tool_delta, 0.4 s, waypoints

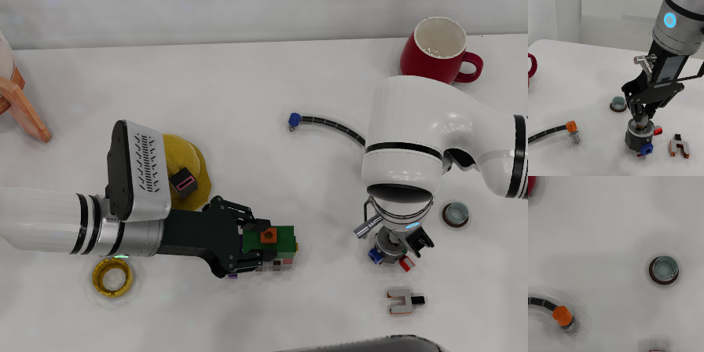R 172 695 252, 20 97 15, 57 0 -82, 15. L -4 641 222, 81 57 12, 19 -7 -98, 31. Camera 775, 0 90 43, 100 0 0

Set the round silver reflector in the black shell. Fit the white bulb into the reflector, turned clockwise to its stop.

R499500505500500500485 L500500500500500500501
